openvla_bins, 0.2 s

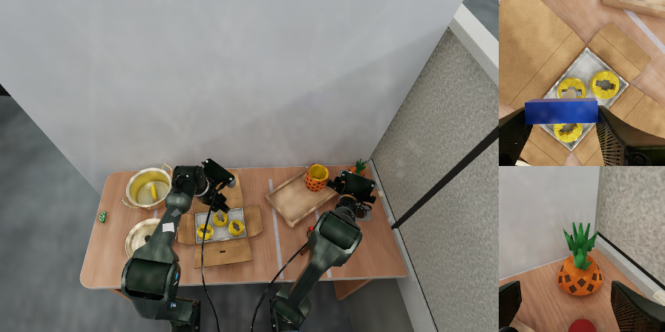R 380 56 1064, 39 -44 81, 90 36 -24, 75. L -112 110 922, 18 38 91, 76 53 -38, 56. Camera 1001, 0 -56 -83

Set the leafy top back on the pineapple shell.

132 126 131 128 129 130 191 128 128 128 128 128 128 103
